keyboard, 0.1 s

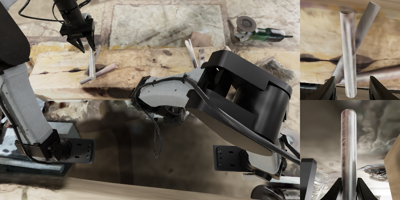R 116 568 94, 60 80 -6, 7 2 100, 17. L -244 464 333, 4 95 -32, 99 1 16, 38. Camera 533, -2 96 27, 100 2 0

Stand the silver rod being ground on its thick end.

R> a1 f1 x17 L> f4 s2 k1 x1
